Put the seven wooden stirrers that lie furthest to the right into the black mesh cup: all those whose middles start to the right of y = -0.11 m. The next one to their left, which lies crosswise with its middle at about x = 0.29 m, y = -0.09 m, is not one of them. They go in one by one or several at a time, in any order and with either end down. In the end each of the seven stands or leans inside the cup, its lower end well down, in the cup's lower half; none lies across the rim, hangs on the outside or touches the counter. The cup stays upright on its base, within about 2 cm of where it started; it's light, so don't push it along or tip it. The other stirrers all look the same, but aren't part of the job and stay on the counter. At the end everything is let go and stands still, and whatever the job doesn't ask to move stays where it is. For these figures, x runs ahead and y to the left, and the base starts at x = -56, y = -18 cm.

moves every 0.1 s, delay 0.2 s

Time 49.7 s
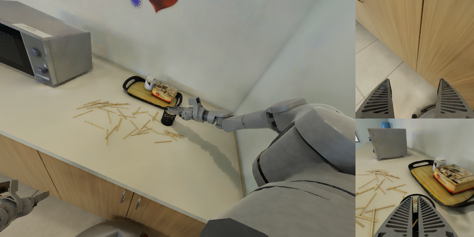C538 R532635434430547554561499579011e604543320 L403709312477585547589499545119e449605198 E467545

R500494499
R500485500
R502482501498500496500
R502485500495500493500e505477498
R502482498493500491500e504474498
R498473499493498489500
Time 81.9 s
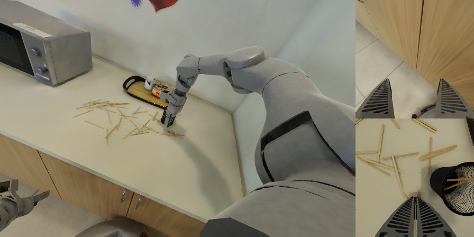C538 R534651408500600499551501586003e565531344 L403709312477585547589499545119e449605198 E467545

hold
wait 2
R500485506502502501500
R498471511503503503500
R494459518505504507500
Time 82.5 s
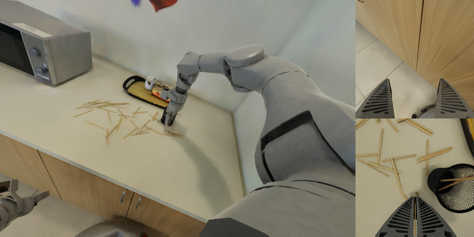C538 R534648410500600499552501585003e565530344 L403709312477585547589499545119e449605198 E467545

R492452522506504509500
R491455528508504512500
R490461532510504515500
R490470533511504516500
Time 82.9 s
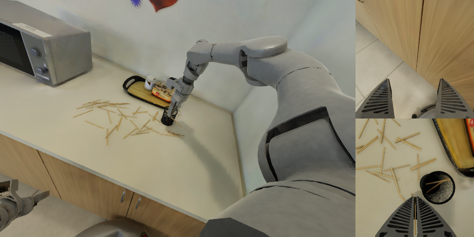C538 R533633416491599506556500583003e572523342 L403709312477585547589499545119e449605198 E467545

R490476532511504515500
R493484525509503512500
R495490518507502509500
R495492515506501508500
